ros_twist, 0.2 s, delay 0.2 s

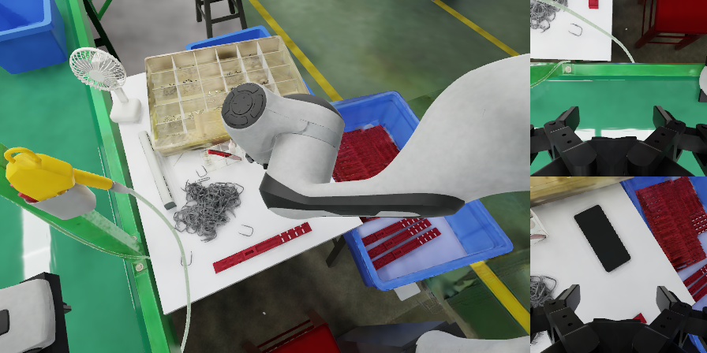R 553 -140 197, 19 -33 -93, -54 -82 18, 85. L 337 321 307, 2 -1 -100, -100 -5 -2, 85. Camera 232 49 774, 46 -20 -87, -40 -92 0

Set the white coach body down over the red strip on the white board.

right_twist: {linear: {x: 0.071, y: 0.284, z: -0.118}, angular: {x: 0.38, y: -0.01, z: 0.66}}
right_gripper: {position: 0.085}
left_twist: {linear: {x: 0.000, y: 0.000, z: 0.000}, angular: {x: 0.00, y: 0.00, z: 0.00}}
left_gripper: {position: 0.085}
